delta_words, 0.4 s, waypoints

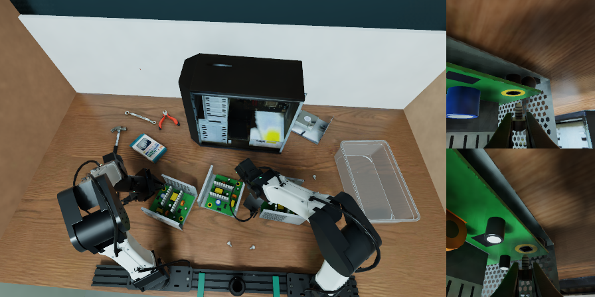R 162 829 304, 30 88 37, -78 1 62, 10. L -237 827 309, 59 78 23, -35 -1 94, 10. Camera 870, 0 87 50, 100 0 0

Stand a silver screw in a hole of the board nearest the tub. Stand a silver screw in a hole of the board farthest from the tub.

R right 1 near 1 tipaway 0 close 5 L right 2 down 3 near 4 cw 1 close 6
